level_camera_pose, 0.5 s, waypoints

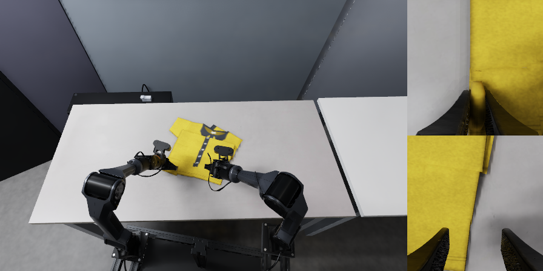R 92 937 421, 17 89 42, 97 -7 -24, 50. L -187 988 482, 18 87 45, 94 -1 -35, 12. Camera 1013, 0 84 54, 100 1 0
R523734355517589542597493476050 L453747370518587545594499465012

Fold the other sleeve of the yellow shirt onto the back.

R522739351516586548595500468050 L453747370518587545594499465000
